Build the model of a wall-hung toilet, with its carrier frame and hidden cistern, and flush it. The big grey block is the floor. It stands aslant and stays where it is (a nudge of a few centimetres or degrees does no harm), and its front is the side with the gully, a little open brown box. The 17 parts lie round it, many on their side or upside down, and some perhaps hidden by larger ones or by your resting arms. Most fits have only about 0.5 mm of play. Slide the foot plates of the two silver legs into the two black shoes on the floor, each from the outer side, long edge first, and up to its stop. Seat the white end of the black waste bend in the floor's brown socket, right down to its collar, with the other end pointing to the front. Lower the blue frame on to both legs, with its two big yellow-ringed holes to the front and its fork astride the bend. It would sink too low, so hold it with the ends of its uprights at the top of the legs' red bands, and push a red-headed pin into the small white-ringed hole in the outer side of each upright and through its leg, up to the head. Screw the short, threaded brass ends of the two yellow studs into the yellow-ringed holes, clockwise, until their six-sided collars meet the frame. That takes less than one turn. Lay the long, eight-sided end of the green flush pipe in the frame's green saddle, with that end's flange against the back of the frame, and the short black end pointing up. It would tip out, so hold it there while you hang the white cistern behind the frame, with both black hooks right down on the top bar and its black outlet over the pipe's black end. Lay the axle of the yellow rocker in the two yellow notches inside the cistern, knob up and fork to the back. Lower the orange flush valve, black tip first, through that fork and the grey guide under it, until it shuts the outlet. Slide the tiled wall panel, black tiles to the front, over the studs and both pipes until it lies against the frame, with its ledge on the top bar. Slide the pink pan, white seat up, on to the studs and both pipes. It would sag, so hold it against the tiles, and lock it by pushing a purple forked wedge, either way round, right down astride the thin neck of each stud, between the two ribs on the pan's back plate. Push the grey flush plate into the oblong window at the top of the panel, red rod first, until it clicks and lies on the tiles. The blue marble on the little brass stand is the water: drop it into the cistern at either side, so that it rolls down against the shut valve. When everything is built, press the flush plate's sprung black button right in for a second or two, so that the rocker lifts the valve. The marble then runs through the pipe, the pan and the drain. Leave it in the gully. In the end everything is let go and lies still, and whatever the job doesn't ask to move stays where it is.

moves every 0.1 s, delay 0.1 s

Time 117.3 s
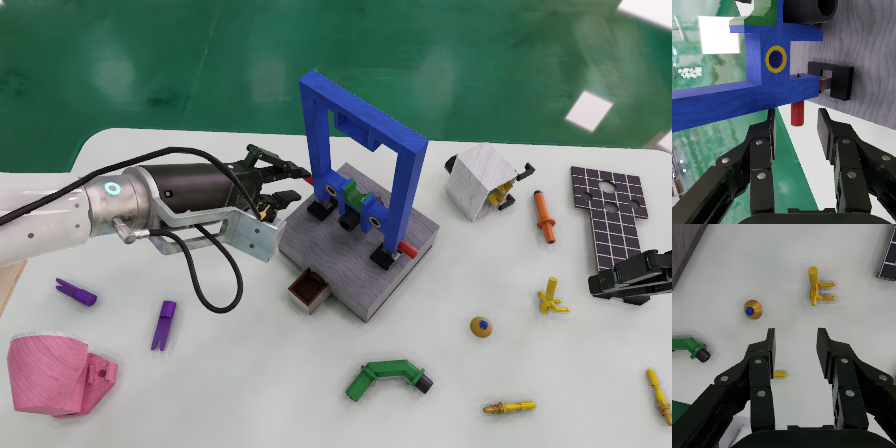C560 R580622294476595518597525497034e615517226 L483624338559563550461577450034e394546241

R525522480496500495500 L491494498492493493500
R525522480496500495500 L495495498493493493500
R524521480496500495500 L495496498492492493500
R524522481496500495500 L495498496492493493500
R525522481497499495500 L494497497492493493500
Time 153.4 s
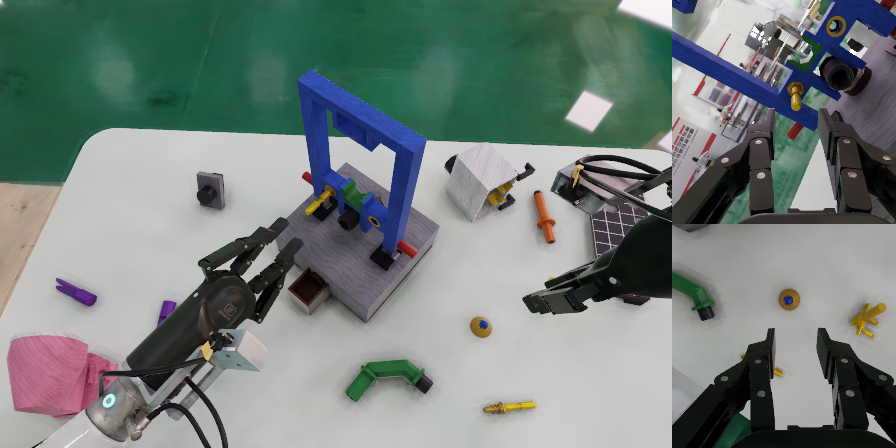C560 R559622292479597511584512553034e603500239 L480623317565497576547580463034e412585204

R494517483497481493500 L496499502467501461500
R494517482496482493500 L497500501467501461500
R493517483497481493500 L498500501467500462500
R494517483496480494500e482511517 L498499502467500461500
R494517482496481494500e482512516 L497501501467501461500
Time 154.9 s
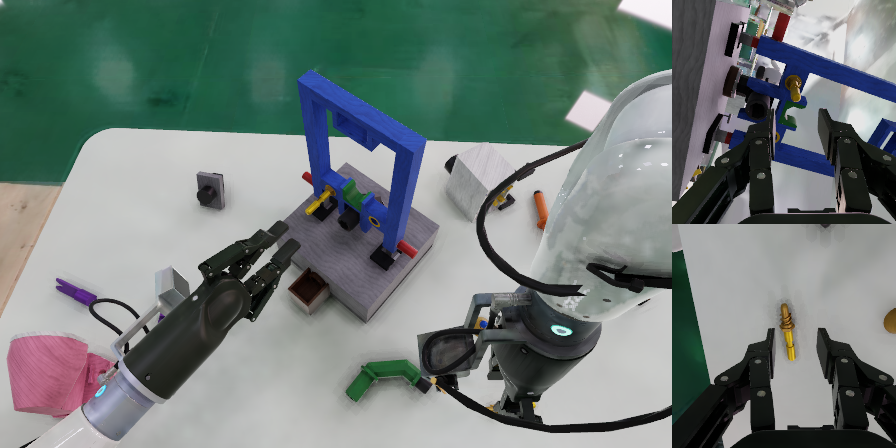C560 R548647268510599486500514599034e574513261 L481622316565499576466410528034e409582212

R499505494499497499500 L499499501467500461500e502502498
L498503499466501461500
L499504499466501461500
L499500501467501461500
L499499501467500461500
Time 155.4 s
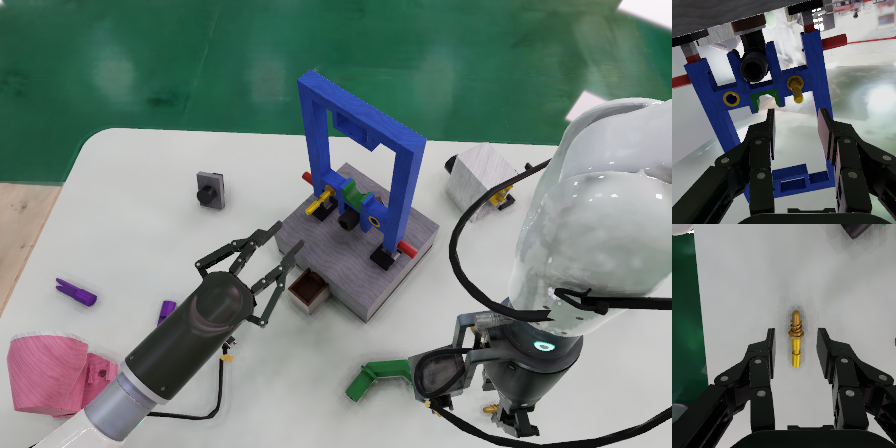C560 R548649265513598485494516599034e572517262 L481622316565499576425488565034e409581211

Re504507499 L502498488479500475500
Re505508498 L506499474490501489500e487497479
Re505509498 L507504464492501492500
Re506510498 L506503463491500492500
Re507511498 L507503463491500492500
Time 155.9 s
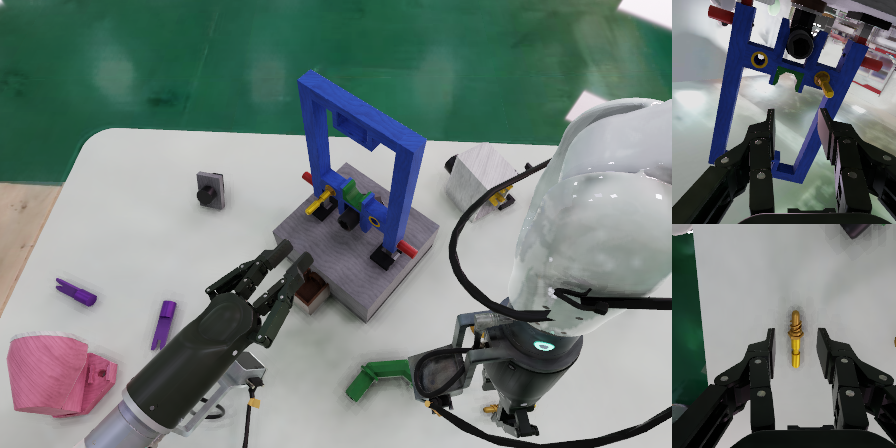C560 R548649265513598485494516599034e572517262 L484619307566497575430533563034e405580205

Re507512498 L502504476494500496500
Re507513497 L503504476494500496500
Re508514497 L506500471493501493500
Re508515497 L508502465491501493500
Re509516497 L504503475493500495500
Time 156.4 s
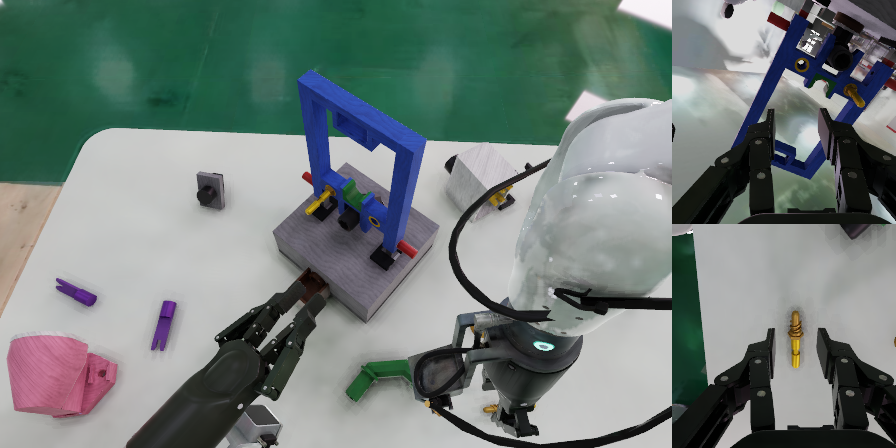C560 R548649265513598485494516599034e572517262 L488618293566498575435548559034e401579195

Re509517497 L503504479495500496500
Re510518496 L503502481495500496500
Re510519496 L505501481495501496500
Re510520496 L503503484496500497500
Re510521496 L501502488497500498500
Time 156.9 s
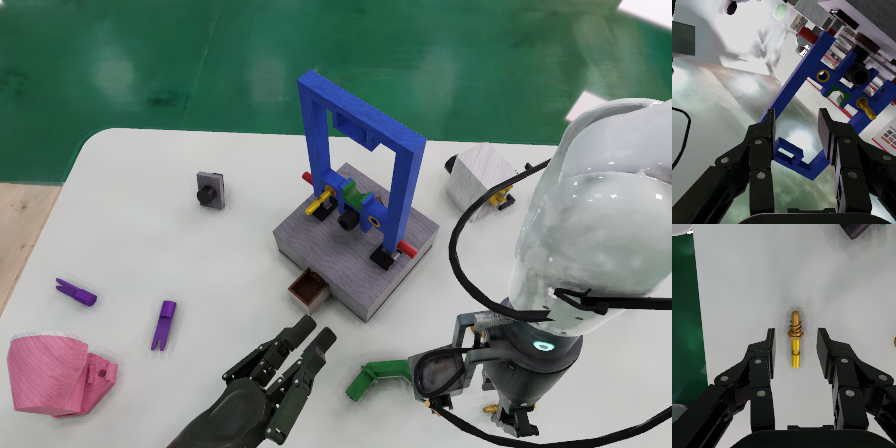C560 R548649265513598485494516599034e572517262 L491618283567499574440558555034e399578189

Re511521496 L502501490497500498500
Re511522496 L501502491498500498500
Re511522496 L501503491498500498500
Re511523496 L502502491498500498500
Re511523496 L503501491497501498500
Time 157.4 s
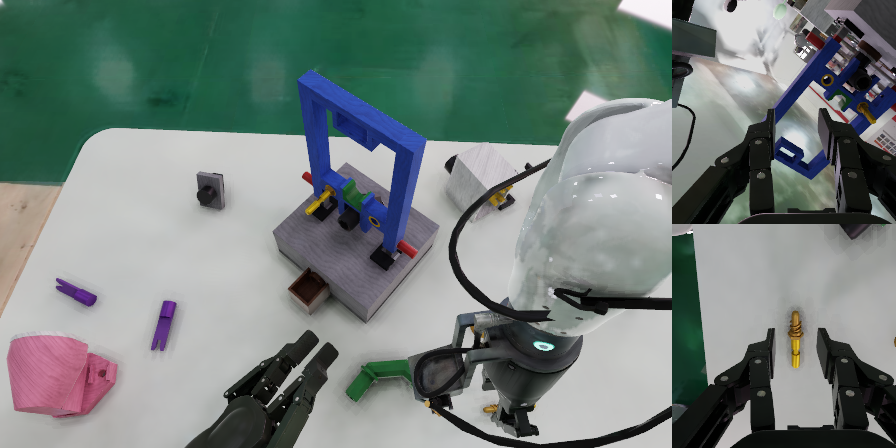C560 R548649266513598485494516599034e572517262 L492618279567499574442561553034e399577187

Re511523496 L502501494
Re511523496 L499503497
Re511523496 L498503499
Re511523496 L499503499
Re511523496 L499503499
Re511523496 L499503499
Re511523496
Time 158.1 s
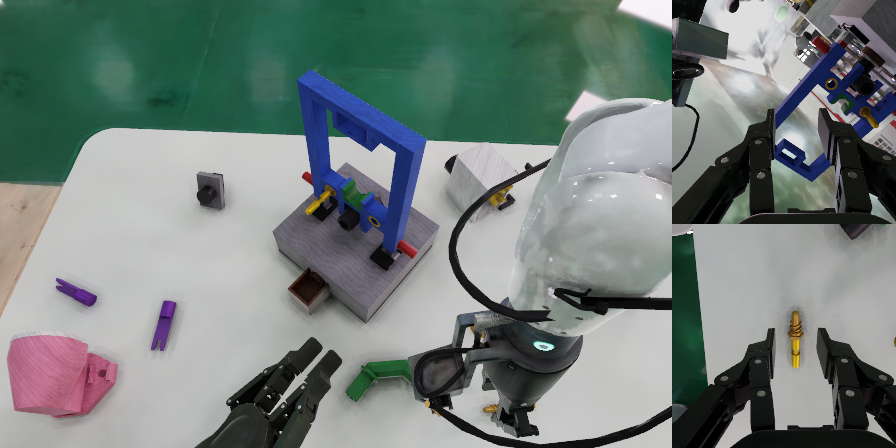C560 R548649266513598485494516599034e572517262 L493618277567499574443563553034e399577186

Re511523496
Re511523496
R501508499501499500500
R502515498
R503513496
R503511497501499500500
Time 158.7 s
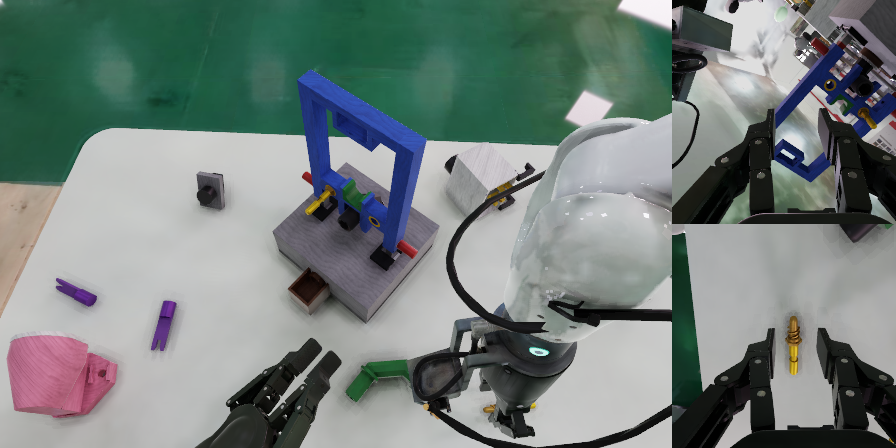C560 R548652265513598486493515599034e572519262 L492618277567499574443564552034e399577186

R502511498e504515498
R503511497e505516498
R504508496
R504507497
R502507498
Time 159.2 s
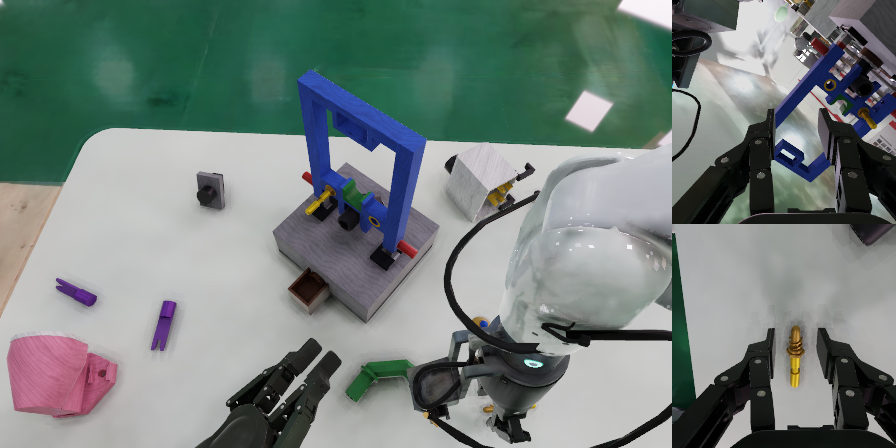C560 R548657265513598487493514599034e573524261 L492618277567499574443564552034e399577186

R503508498
R503507498
R503505499e504511497
R502502499501500500466e504509497
R504502498500500499466
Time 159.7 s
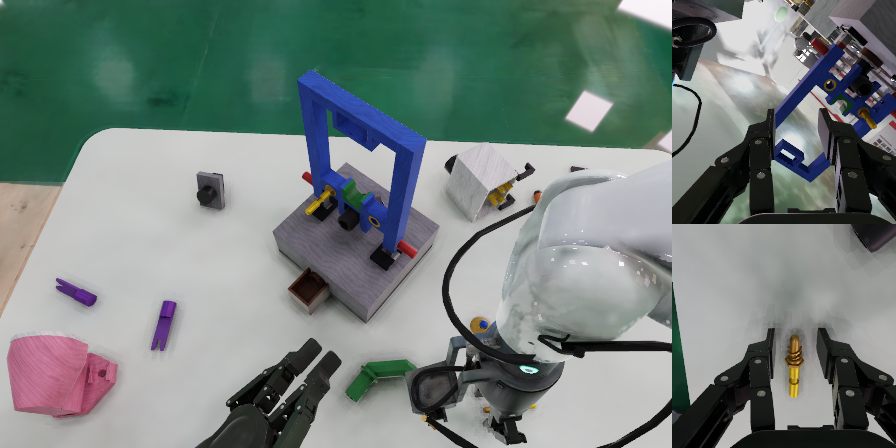C560 R548660265512598487492514599028e574527261 L492618277567499574443564552034e399577186

R504500498500500499477
R502500499500500500489
R502500499501500500489
R502500499501500500489
hold
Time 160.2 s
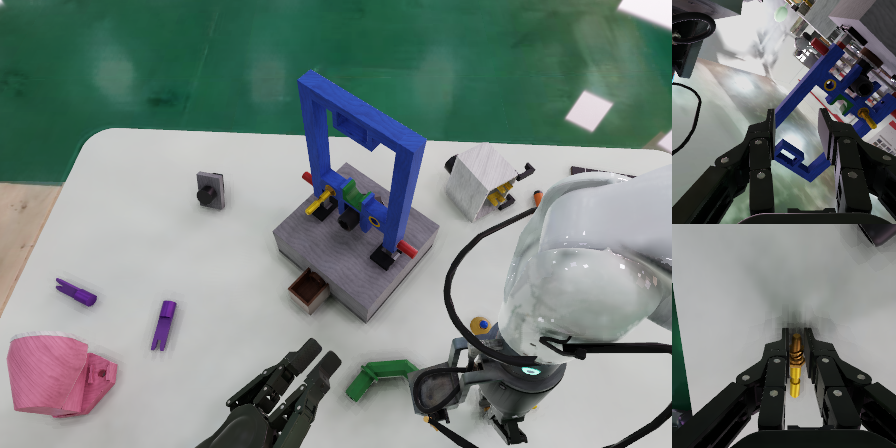C560 R549660264513598487492514599012e575528260 L492618277567499574443564552034e399577186

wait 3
R500487500499500500490
R500473500497501500490
R497470506499507504490
R494474510501512507490
R495483510502515510490
R494489511502517512490e538501480
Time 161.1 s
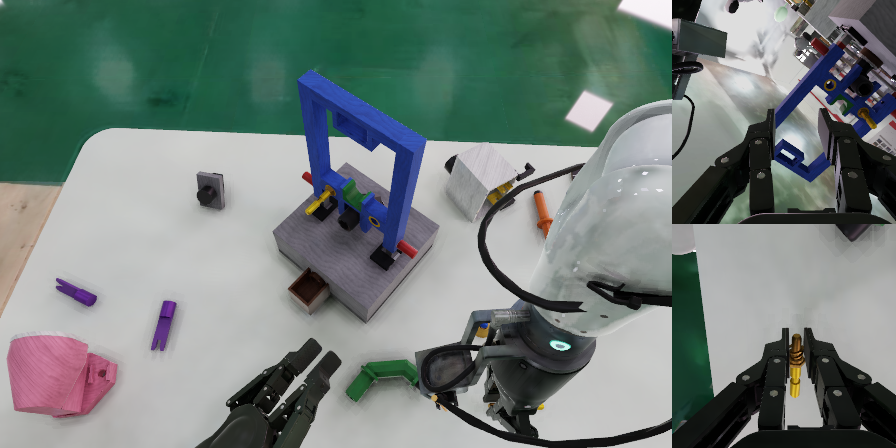C560 R547649265504599484502516599012e580522258 L492618277567499574443564552034e399577186

R495492509501518512490e538505478
R495494507500518511490
R495494508500518511490
R494493509499517512490
R494493509498517512490
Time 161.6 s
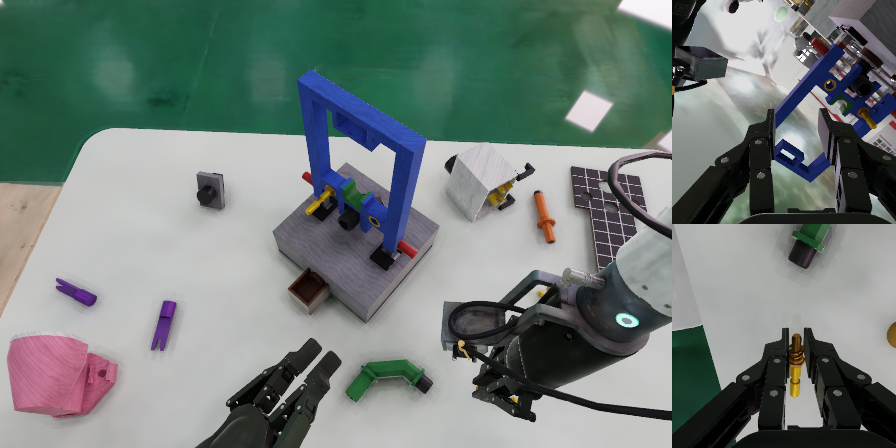C560 R542645270479597487527518595012e596523249 L492618277567499574443564552034e399577186

R494493509497517512490
R493493508496517512490
R493493508496518511490
R492492509495518510490
R492492510494518509490
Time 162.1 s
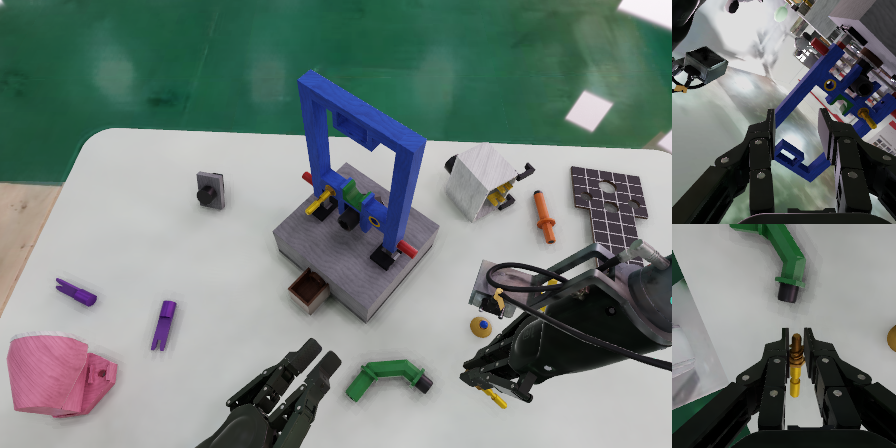C560 R538641274456590492548531582012e604527240 L492618277567499574443564552034e399577186

R491491510492518507490
R490491509491517506490
R488490511492517505490
R487490511491517504490
R488490512491517504490
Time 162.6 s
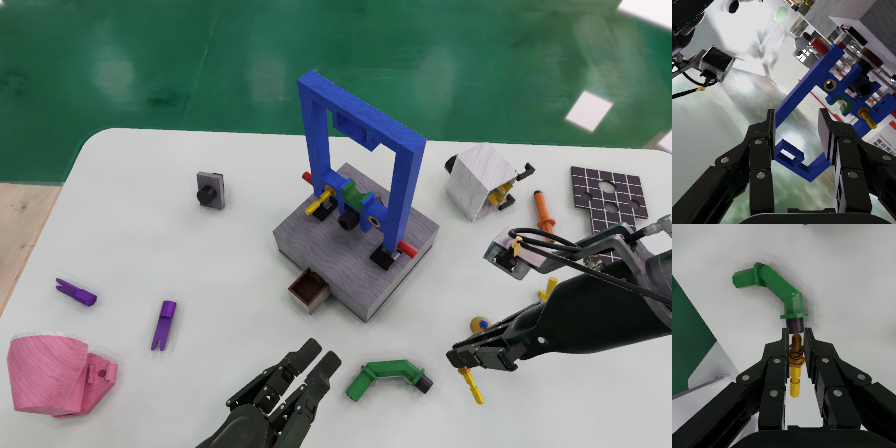C560 R534637279445583495567548557012e605530239 L492618277567499574443564552034e399577186

R488490512491517503490
R487489512490516503490
R487489513491516504490
R487489512490516503490
R488490512490516503490
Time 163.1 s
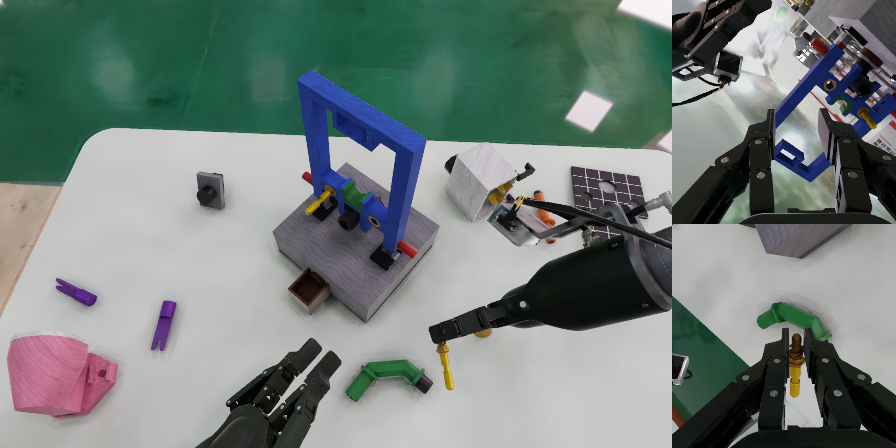C560 R528632285439579499577560524012e604529241 L492618277567499574443564552034e399577186

R488489513490515501490
R488489513490516499490
R487488514491515497490
R488489513492515495490
R489489513492514492490
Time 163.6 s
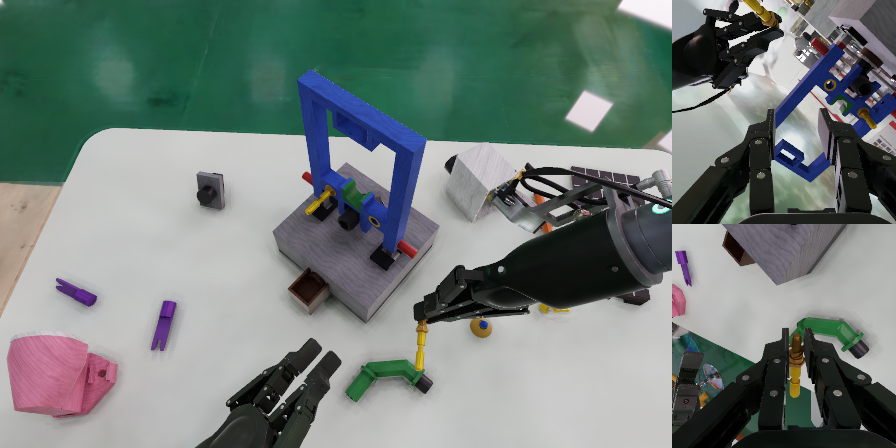C560 R523628290440580502579560488012e601525244 L492618277567499574443564552034e399577186

R489488514493513491490e485480514
R488487515495513491490e483480515
R488489511495513491490
R489490512495514491490
R487488514496514491490
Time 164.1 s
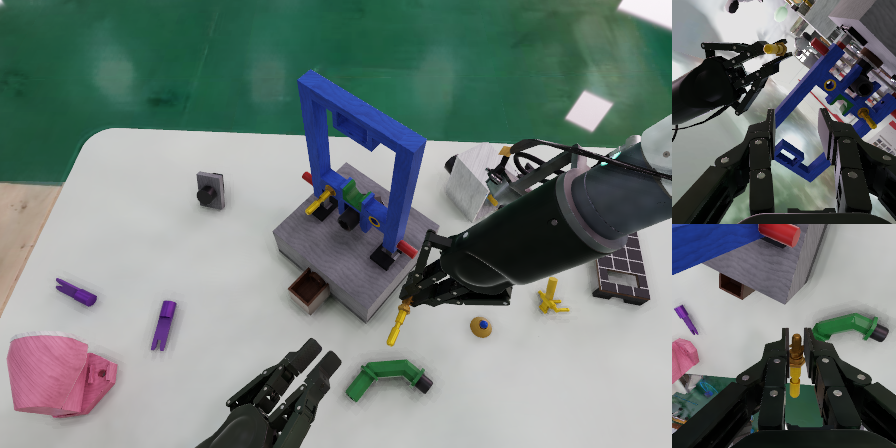C560 R519624295454589504579543456012e593514251 L492618277567499574443564552034e399577186

R487489512496513491490
R486489510497513491490
R488493504498508494490
R490495499
R494498496
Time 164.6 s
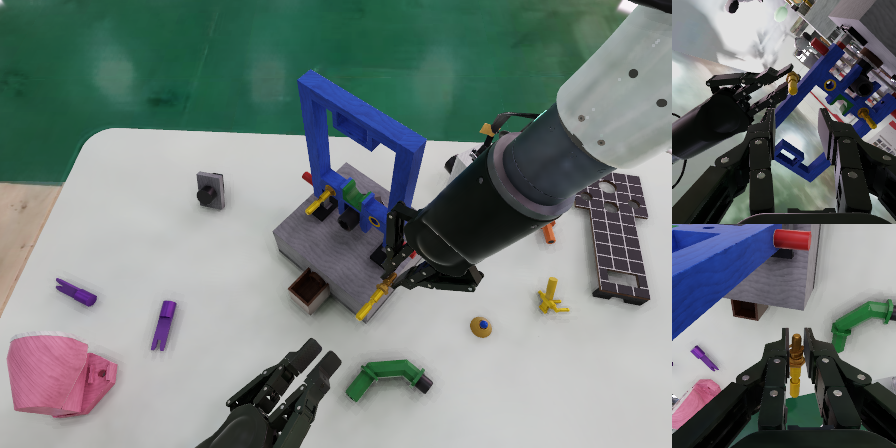C560 R514620298467594506572529437012e580504257 L492618277567499574443564552034e399577186

R494499496500501499490
R494498497e492486500
R493498497e491484500
R494496500
R496497501
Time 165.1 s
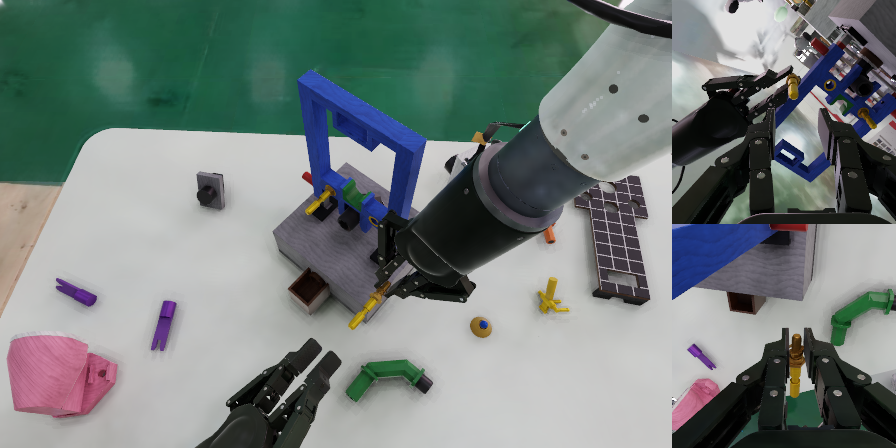C560 R512620296468595506571528436012e578500257 L492618277567499574443564552034e399577186

hold
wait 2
L507500506500499499500
L512500511499499499500
L511498510
L508497511
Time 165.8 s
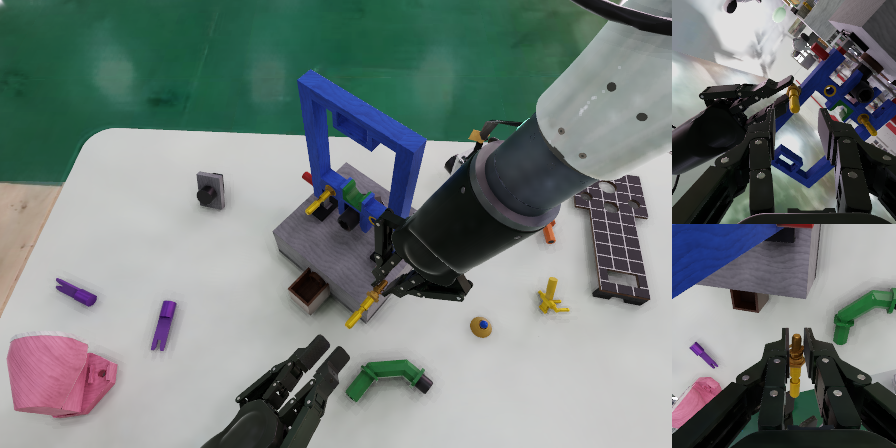C560 R511619296468595507572528436012e578499257 L495619279567500574443565551034e400578186

L508499510500499499500
L508497510
L506498507
L505498508
L505498508
